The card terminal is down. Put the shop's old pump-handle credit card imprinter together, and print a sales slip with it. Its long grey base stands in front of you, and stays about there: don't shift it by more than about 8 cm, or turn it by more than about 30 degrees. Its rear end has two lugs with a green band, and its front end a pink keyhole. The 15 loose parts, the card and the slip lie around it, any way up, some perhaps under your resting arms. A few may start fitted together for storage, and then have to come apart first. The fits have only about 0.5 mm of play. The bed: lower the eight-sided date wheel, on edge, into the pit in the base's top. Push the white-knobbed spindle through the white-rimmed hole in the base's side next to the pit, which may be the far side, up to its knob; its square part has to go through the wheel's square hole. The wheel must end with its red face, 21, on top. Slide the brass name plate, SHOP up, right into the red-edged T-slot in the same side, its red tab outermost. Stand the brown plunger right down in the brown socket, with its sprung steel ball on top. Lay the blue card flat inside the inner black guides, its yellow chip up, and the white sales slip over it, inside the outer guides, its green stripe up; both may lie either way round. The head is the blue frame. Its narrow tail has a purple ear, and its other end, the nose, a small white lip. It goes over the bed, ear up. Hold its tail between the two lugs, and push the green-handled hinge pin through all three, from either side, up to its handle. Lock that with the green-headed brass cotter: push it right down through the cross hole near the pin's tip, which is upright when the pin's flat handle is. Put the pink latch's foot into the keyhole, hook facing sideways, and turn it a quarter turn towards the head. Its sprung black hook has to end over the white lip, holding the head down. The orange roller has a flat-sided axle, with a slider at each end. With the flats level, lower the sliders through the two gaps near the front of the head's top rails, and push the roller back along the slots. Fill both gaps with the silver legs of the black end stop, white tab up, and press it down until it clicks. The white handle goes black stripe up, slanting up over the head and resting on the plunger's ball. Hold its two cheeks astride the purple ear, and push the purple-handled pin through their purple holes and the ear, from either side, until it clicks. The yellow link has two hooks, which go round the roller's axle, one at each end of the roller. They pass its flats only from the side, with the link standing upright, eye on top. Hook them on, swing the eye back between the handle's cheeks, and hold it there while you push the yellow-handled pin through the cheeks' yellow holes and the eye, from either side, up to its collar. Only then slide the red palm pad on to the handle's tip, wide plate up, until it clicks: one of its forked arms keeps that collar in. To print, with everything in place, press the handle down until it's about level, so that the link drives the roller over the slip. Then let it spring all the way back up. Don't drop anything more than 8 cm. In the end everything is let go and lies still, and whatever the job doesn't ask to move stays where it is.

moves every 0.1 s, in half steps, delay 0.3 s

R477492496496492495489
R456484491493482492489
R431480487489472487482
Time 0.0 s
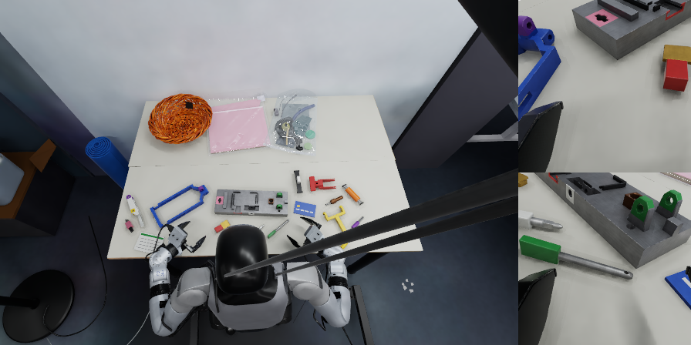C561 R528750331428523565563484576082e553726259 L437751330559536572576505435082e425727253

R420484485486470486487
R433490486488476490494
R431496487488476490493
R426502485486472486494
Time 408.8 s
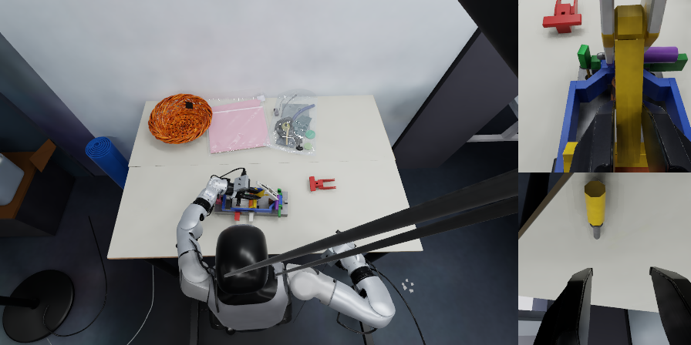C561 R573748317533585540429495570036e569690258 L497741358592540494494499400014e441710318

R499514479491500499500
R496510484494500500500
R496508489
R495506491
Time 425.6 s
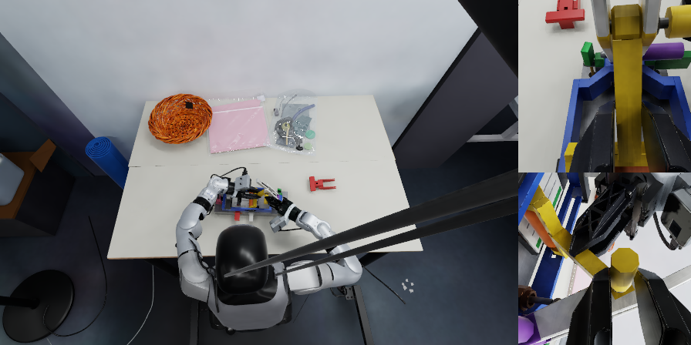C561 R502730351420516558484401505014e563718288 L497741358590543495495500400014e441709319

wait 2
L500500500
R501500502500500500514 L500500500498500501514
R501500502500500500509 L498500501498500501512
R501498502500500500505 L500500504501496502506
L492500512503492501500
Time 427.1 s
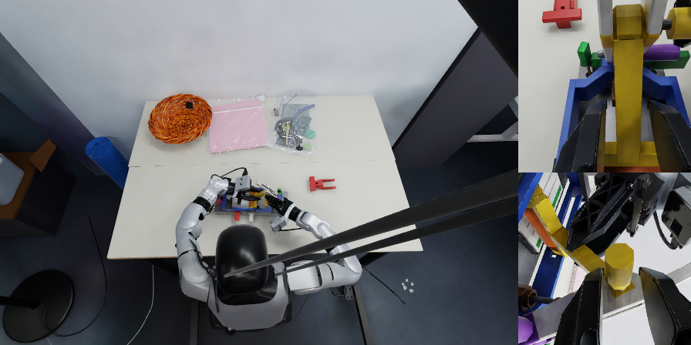C561 R502730351420516558484401505022e564718287 L498741358590543495494500400025e440708318

R520496486 L481482501
R541492472 L462464501
R547488476501500491500 L454450496504498494500
R540482492502498482500 L463444486510498488500
R535488508502496470507 L468446471520492478500
R535500515499496462507 L470452460526488473500
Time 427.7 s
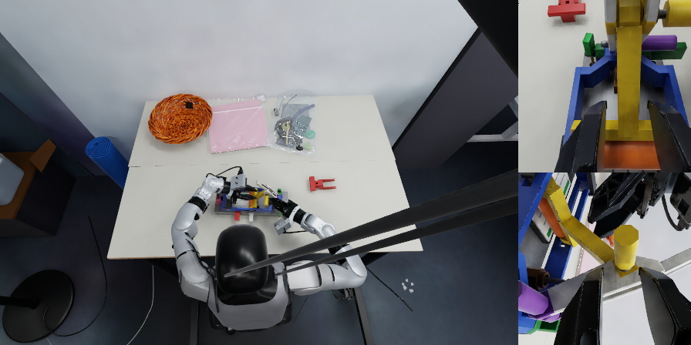C561 R509729348421520558479402505022e567713285 L490736358590544497496502400025e433706315

R537506520498498460508 L474446454533488469500
R542510523497500458500 L477440455534488466500
R542514521497500458506 L476438458536488465500
R544518520495500457500 L472438459537486467500
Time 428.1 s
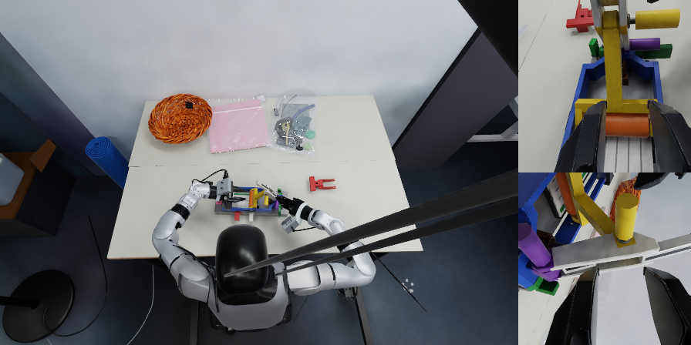C561 R514728350425535556460408504030e569706286 L482731353594534510506513401025e422705307

R544522520495502457500 L470438460538486469500
R546524521496502455500 L466442459538486469500
R548526521496500455506 L468444459536488470500
R551528522495500453506 L466448461535488472500
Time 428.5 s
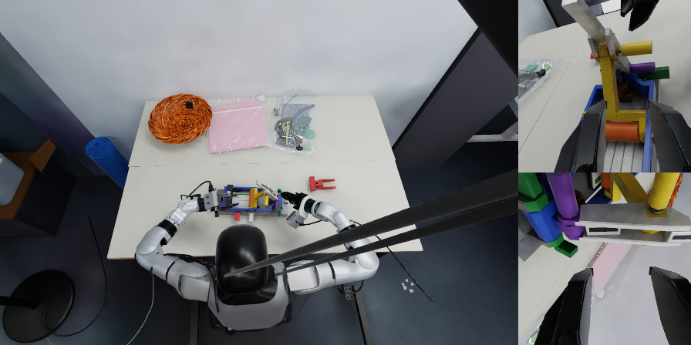C561 R520729354435553555438421503035e569700290 L476724346596514524519529406025e413705296

R553530521495502453505 L474456469528490479500
R554532519495502453500 L478464474523492483500
R552532519495500453500 L488478485515496490500
R550532520495500453500 L495488491507498495500
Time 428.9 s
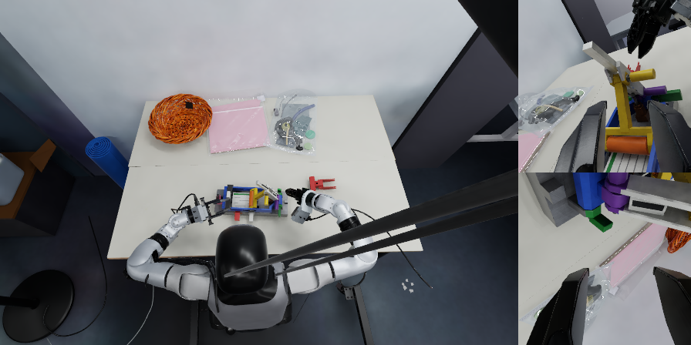C561 R526731358451569554420441502042e568698295 L470716339594494533533541415025e410704288

R552534519495502453500 L499496496
R554534520495502453500
R553534521497500452500
R555534522497500452500
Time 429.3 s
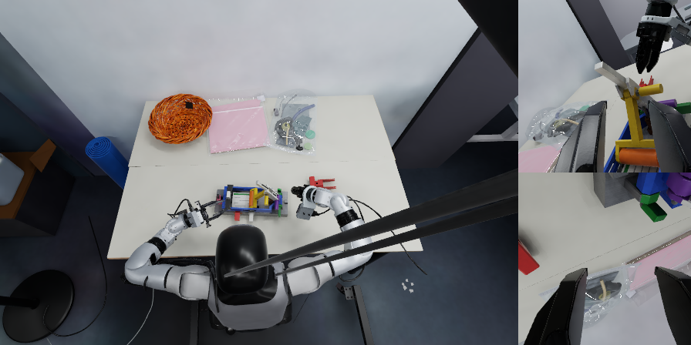C561 R533735361470580552407464502042e566697300 L468713338593488535536545418025e409704286

R554534520497502452500
R552530519499502456500
R539522513498502467500
R535518513498502473500
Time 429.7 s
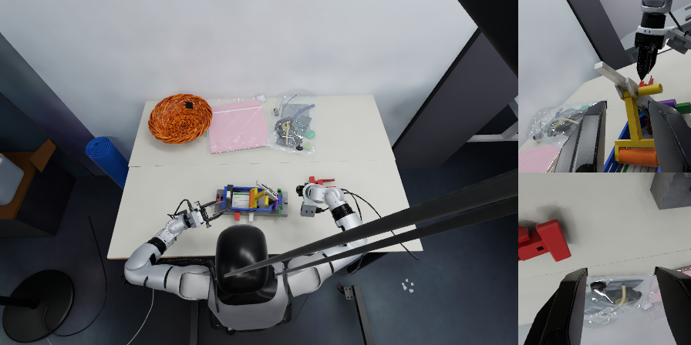C561 R540741365493586551400492501042e563698305 L468714338593488535537545418025e409704286

R530516512499502475500
R528514513500500477500
R526512512501500480500
R520508508501502487500
